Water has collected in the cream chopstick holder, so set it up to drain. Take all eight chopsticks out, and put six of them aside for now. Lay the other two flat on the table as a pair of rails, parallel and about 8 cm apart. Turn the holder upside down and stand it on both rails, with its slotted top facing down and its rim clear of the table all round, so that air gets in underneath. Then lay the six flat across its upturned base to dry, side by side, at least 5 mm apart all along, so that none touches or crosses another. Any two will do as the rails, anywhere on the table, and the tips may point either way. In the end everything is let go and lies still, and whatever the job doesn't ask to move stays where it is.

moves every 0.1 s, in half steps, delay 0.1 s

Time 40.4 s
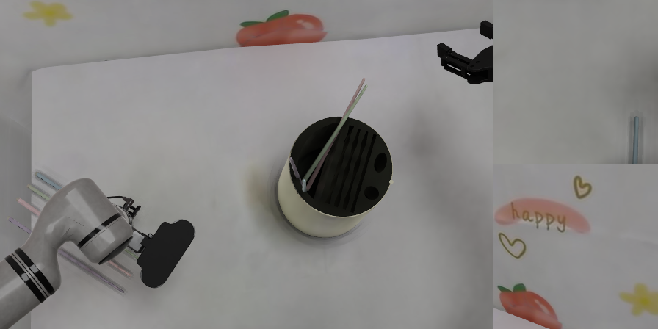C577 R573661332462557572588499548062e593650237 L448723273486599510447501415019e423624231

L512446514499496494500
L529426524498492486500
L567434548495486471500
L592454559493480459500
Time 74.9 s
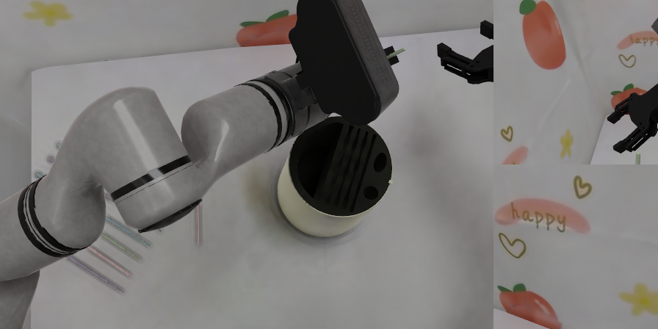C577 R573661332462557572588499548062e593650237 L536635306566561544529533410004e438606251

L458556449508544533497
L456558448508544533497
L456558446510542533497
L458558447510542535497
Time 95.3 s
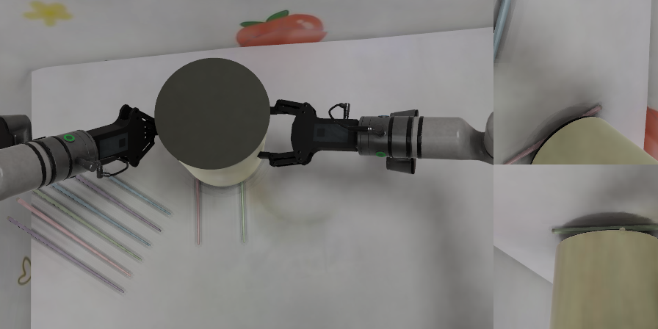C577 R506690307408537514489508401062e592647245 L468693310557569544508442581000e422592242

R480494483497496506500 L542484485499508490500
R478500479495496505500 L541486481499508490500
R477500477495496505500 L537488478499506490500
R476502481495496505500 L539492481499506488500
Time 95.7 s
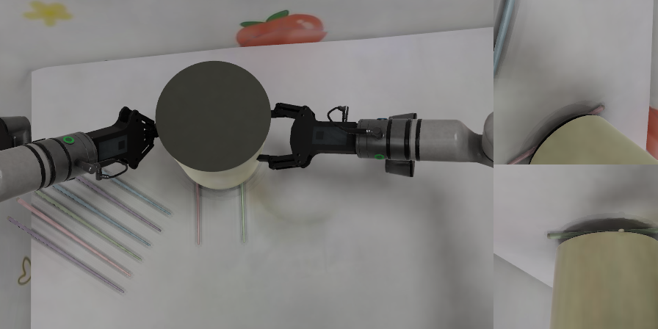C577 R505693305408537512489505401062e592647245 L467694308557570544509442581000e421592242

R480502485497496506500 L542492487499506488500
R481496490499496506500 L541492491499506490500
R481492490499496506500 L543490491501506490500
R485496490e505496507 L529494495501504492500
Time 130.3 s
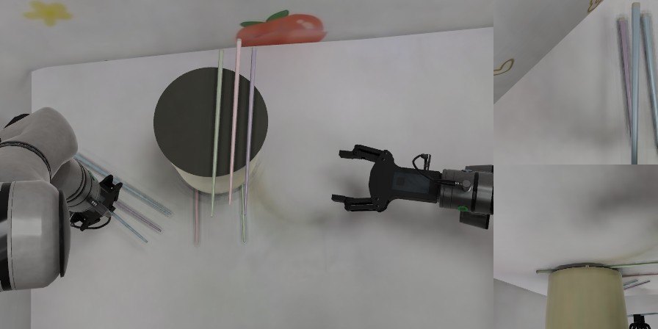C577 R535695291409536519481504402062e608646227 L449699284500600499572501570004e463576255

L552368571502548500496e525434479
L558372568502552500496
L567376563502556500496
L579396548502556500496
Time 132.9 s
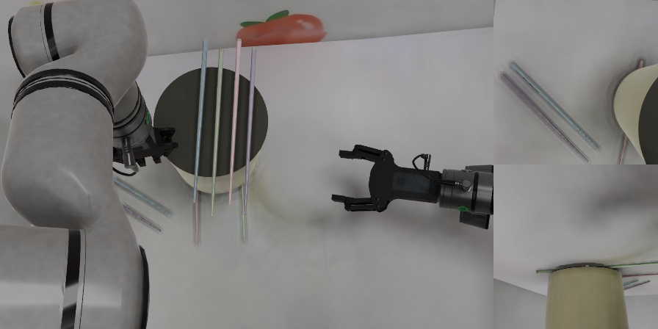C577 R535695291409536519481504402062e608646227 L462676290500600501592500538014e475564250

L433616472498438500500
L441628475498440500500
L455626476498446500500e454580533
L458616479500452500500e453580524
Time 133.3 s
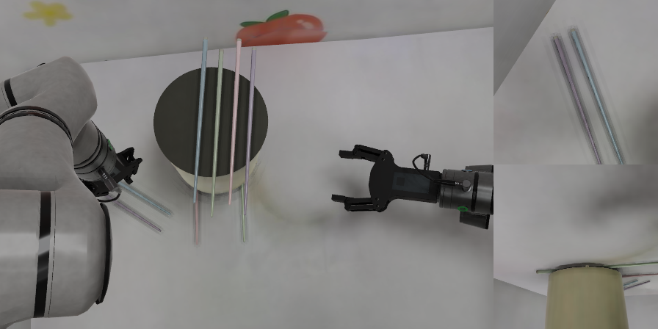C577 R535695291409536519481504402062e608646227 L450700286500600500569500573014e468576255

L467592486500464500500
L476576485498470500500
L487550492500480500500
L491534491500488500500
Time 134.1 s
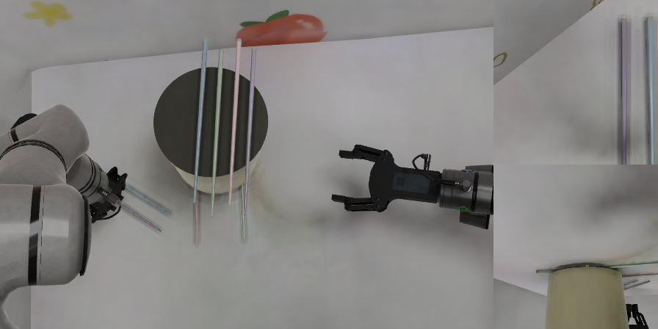C577 R535695291409536519481504402062e608646227 L445714283500600500553500585014e462589258

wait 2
L500518500
L500534500
L501548494
L500552496
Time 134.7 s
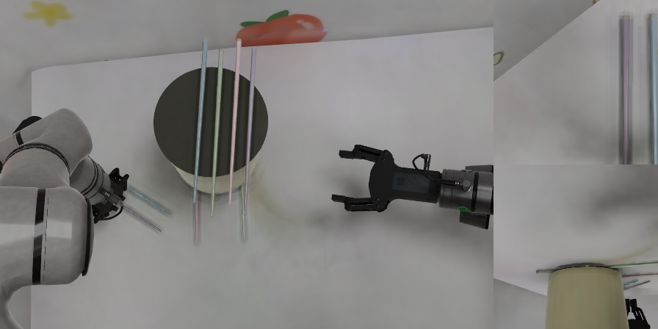C577 R535695291409536519481504402062e608646227 L445720284500600500553500585014e461593258

L501540494
L501526494
L500512500500500500486
L500504500500500500486
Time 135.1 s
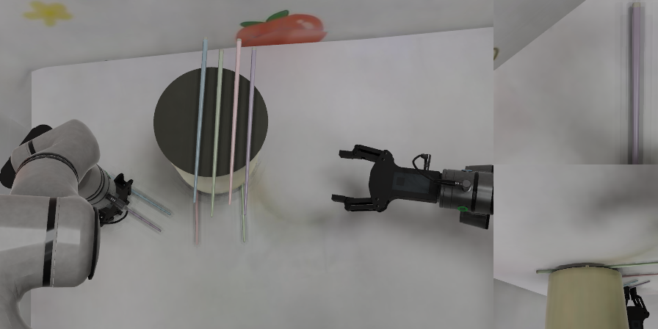C577 R535695291409536519481504402062e608646227 L445726283500600500553500585006e461598257

L500502498500500500494
hold
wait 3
L500484500
L500470500
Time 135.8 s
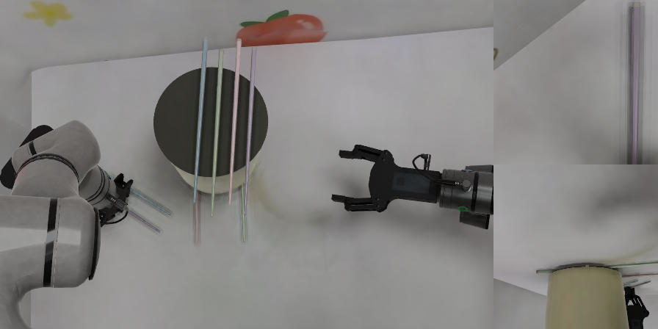C577 R535695291409536519481504402062e608646227 L446724282500600499553501585005e461595257

L502428516500508500496
L505398529502514500496
L509374556504530500496
L514364566502540500496
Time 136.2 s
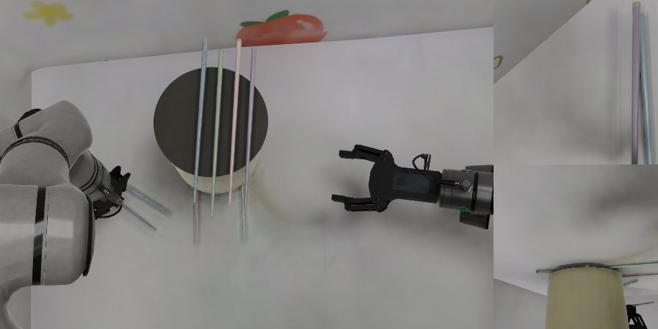C577 R535695291409536519481504402062e608646227 L447708286500600499563501578005e463585257

L517358573502546500496
L520360567502546500496e495444487
L529366558502550500496e499454488
L536370551502556500496
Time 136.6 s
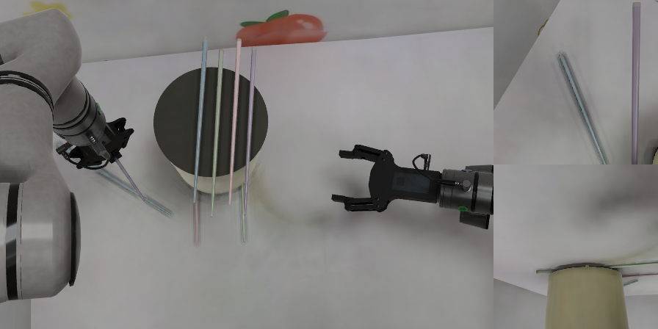C577 R535695291409536519481504402062e608646227 L453678301500600500588500547005e466573254

L562402522500556500496
L579434497500556500496
L592472471500552500496
L596498459502546502496
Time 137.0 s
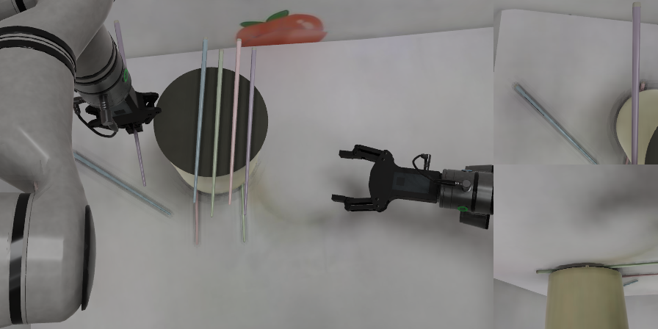C577 R535695291409536519481504402062e608646227 L470668298501600499599500510005e473567251

L570524468502534502496e563482477
L544538485502522502496e547508492
L517538490500508502496
L508528497
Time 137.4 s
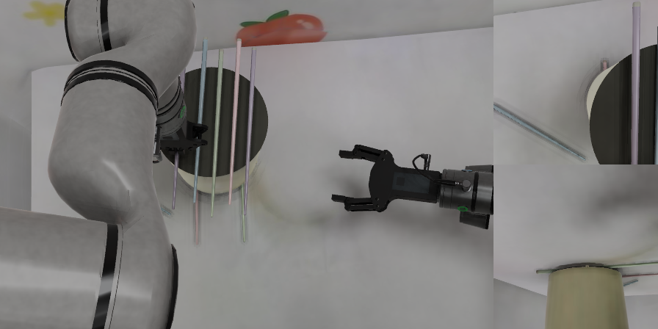C577 R535695291409536519481504402062e608646227 L478674294500600499600500497005e481565249

L502512502502500500514
L502504500500500500510
L502498502500502500507
hold
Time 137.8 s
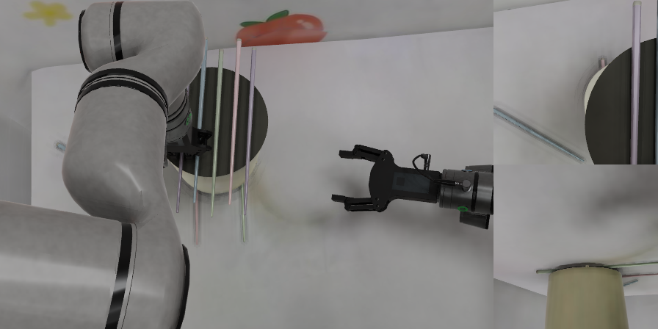C577 R535695291409536519481504402062e608646227 L478675295500600500600500496014e481565249

hold
hold
L498484500
L496468500500498500500
L469458490502484500500
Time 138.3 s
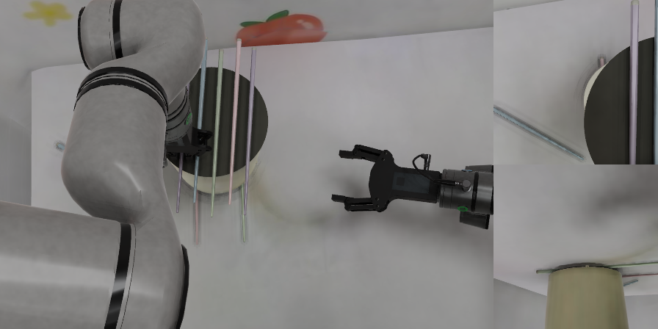C577 R535695291409536519481504402062e608646227 L477672293499600499600501498014e480563248

L442460479502472500500
L419482472502458498500
L409502473504448498500
L416546478502440500500
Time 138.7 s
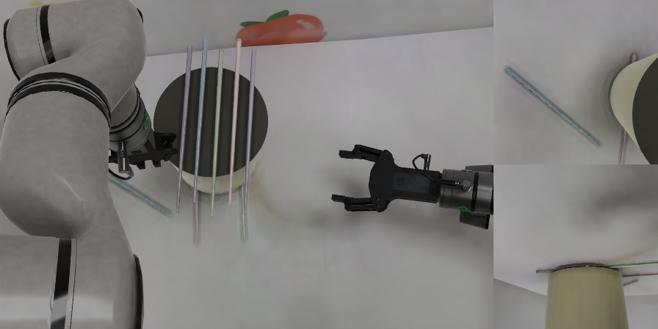C577 R535695291409536519481504402062e608646227 L461671288499600500595501530014e475561248

L436580492502438498500
L454616496500440498500
L462632501498440500500
L477630505498446500500
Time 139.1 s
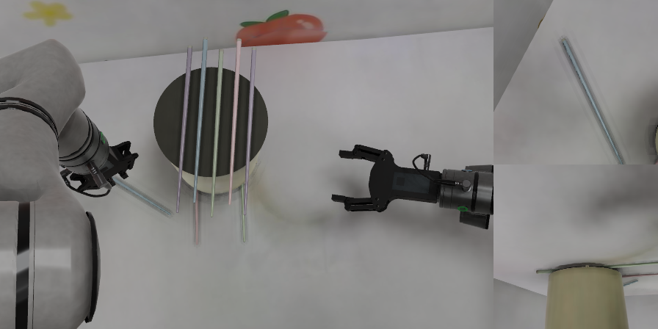C577 R535695291409536519481504402062e608646227 L452693289500600501573499568014e469572253

L483624506498452500500e472602529
L489602505498464500500e474588517
L490582501498474502500
L494554501500482502500
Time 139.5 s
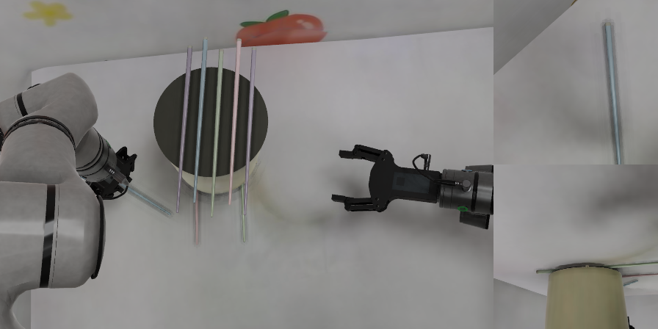C577 R535695291409536519481504402062e608646227 L449710290500600500555500584014e465586257

L500536500500490500500
L498516502
L498506502
hold
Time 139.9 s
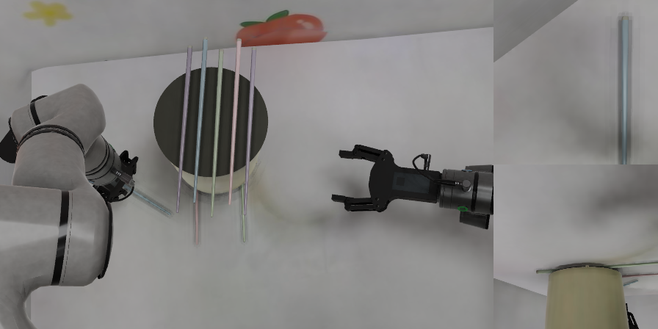C577 R535695291409536519481504402062e608646227 L449714290500600500551500586014e465593258

hold
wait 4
L500516500
L500534500
L501548494
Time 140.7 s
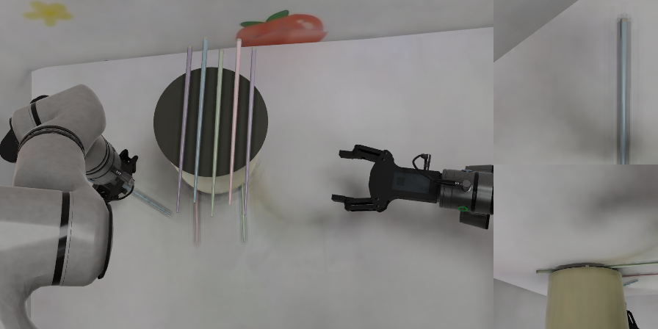C577 R535695291409536519481504402062e608646227 L449719291500600500551500586014e464597257

L501552494
L500540496
L499526494
L498512496498502500486
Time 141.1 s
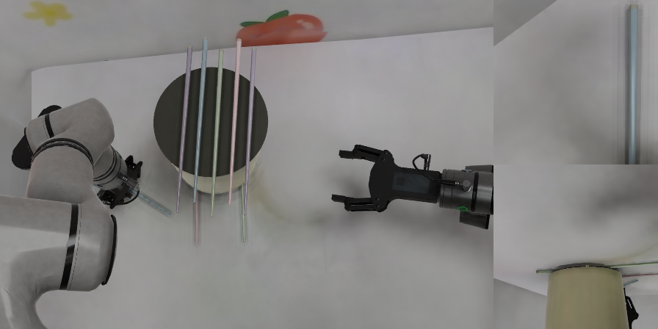C577 R535695291409536519481504402062e608646227 L449725290500600500551500586010e463603257

L498506498498500500486
L500502500500500500494
hold
hold
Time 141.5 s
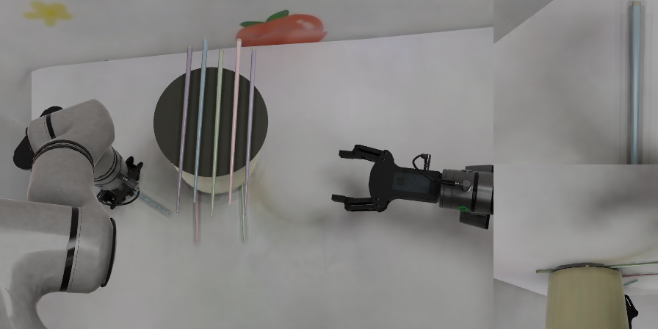C577 R535695291409536519481504402062e608646227 L449726291500600500551500586004e462604257

hold
hold
L500486498
L500472498
L499432512502508500497
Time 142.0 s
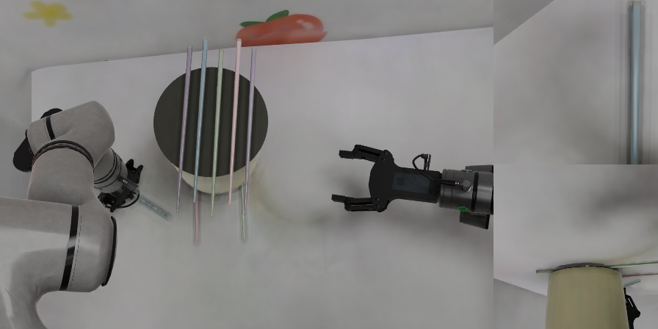C577 R535695291409536519481504402062e608646227 L450724288500600498552501586004e463600257

L499402524502514500497
L499374540504532500497
L501362544504546500497
L502354549504550500497
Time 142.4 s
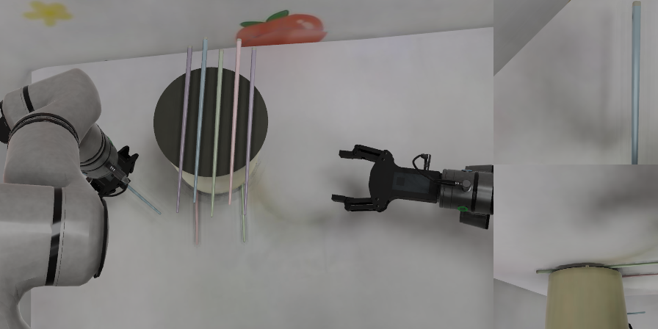C577 R535695291409536519481504402062e608646227 L450698294500600498573501568004e464583257

L504354547502554500497e488422484
L513362544502556500497e490436483
L516370538504556500497
L542404521502554500497
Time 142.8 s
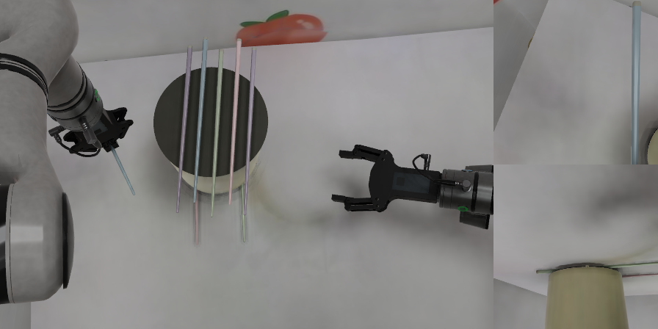C577 R535695291409536519481504402062e608646227 L453675300500600499593501538004e465572254

L557432511502550500497
L577472495502546500497
L586498488502542500497
L568526490500530500497e555504493
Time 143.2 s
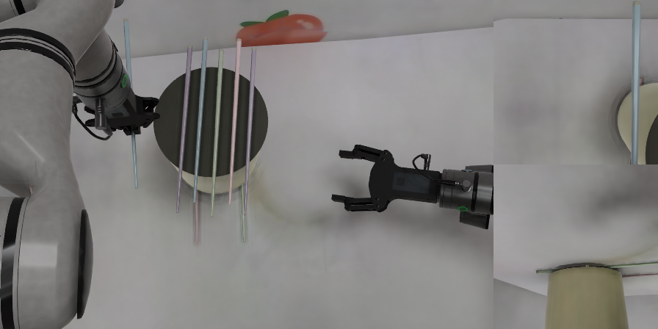C577 R535695291409536519481504402062e608646227 L469668299500600500600500503004e472567252

L541542497502520500497e542520501
L521540496500508500497
L510526501
L501512506502500500514
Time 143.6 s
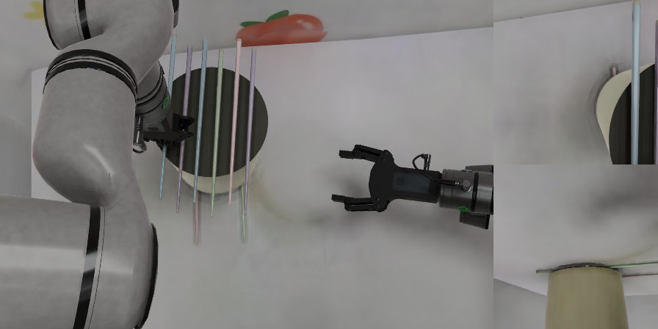C577 R535695291409536519481504402062e608646227 L472675299500600499600500497005e477568252

L502504502502500500511
L502500502502500500508
L503498504
L503498504
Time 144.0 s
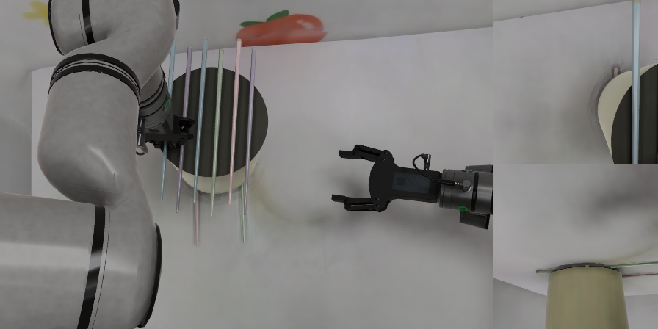C577 R535695291409536519481504402062e608646227 L472675298500600500600500497014e477569252

L502498504
L502498504
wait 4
L500486500
L500476500
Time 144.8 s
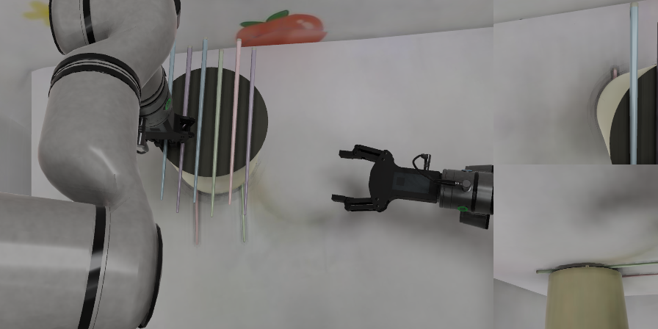C577 R535695291409536519481504402062e608646227 L473674299500600500600500497014e477568251

L490452501500500500517
L480434500498500500517
L469438504500500500511
L462456501
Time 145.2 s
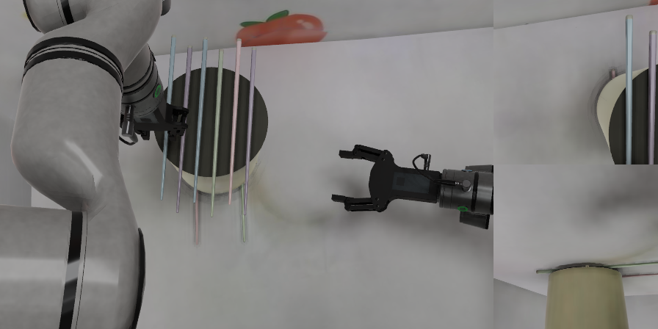C577 R535695291409536519481504402062e608646227 L470664299500600500600500496030e475564250

L466474500
L474486499
L486496496
L492500497e508502501
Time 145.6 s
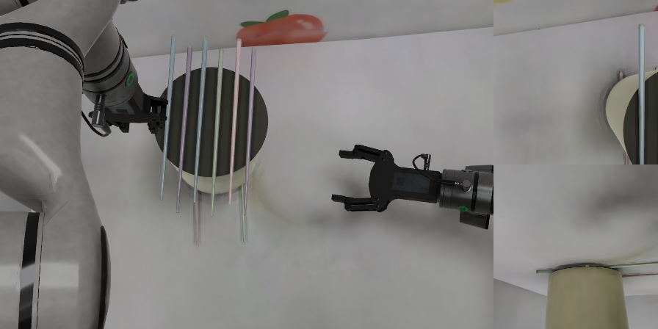C577 R535695291409536519481504402062e608646227 L465660300500600501600500496030e473562249

L497502496e510504501
L504502497
L500502496
L498502498
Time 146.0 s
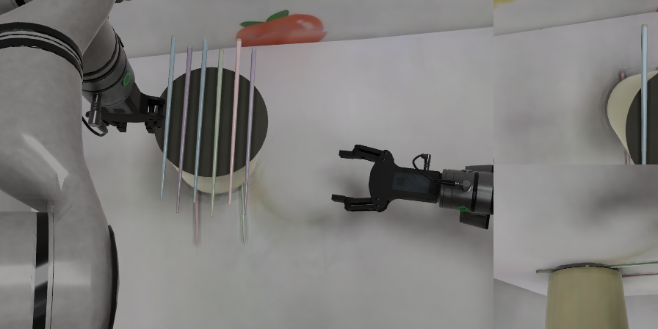C577 R535695291409536519481504402062e608646227 L465660299500600500600500497030e473562250

L498502498
hold
hold
hold
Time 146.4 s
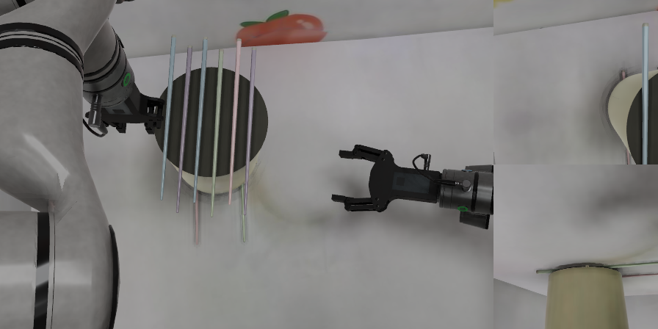C577 R535695291409536519481504402062e608646227 L465660299500600500600500497030e473562250

hold
hold
hold
hold
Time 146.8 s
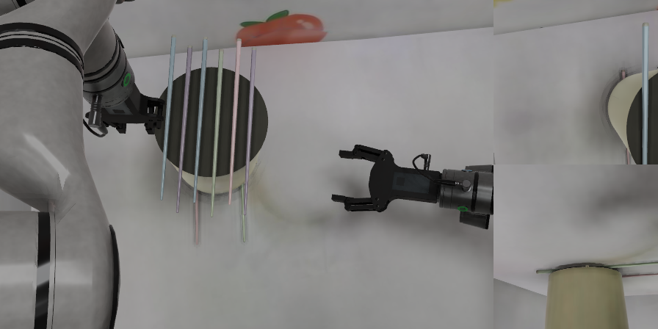C577 R535695291409536519481504402062e608646227 L465660299500600500600500497030e473563250

hold
hold
hold
hold
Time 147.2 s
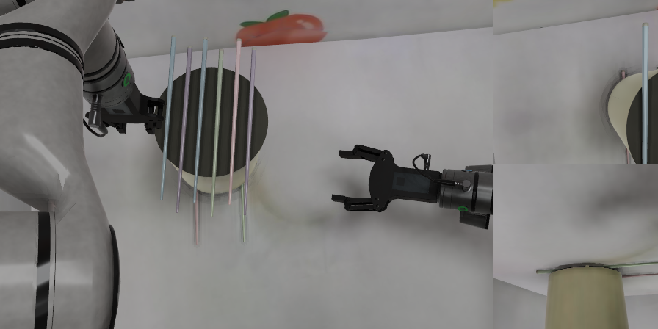C577 R535695291409536519481504402062e608646227 L465660299500600500600500497030e473563250

done
